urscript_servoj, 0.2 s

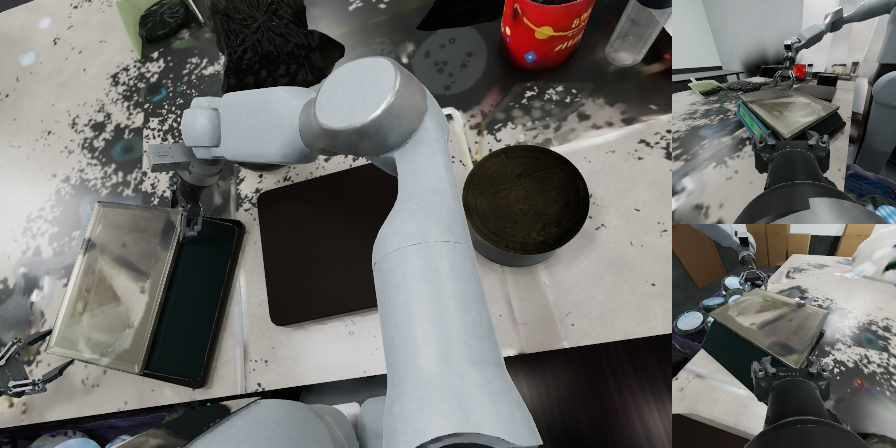R joints -166 -90 97 60 62 -10 -41, 461 252 119, -16 69 -70, 97 23 0, 81. L joints 123 -23 -55 -60 -63 -35 84, 261 521 118, 48 -77 -41, -85 -53 0, 83. Camera 105 -226 867, 34 18 -92, -16 -96 -24
servoj([-2.8962, -1.5648, 1.6984, 1.0417, 1.0854, -0.1747, -0.7089]) # right
rq_move(51) # right
servoj([2.1402, -0.4012, -0.9608, -1.0448, -1.1014, -0.6174, 1.4680]) # left
rq_move(48) # left

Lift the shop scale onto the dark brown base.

servoj([-2.8570, -1.5772, 1.7120, 1.0943, 1.1395, -0.1673, -0.7235]) # right
rq_move(78) # right
servoj([2.1820, -0.4093, -1.0648, -1.1146, -1.1120, -0.5778, 1.4703]) # left
rq_move(73) # left
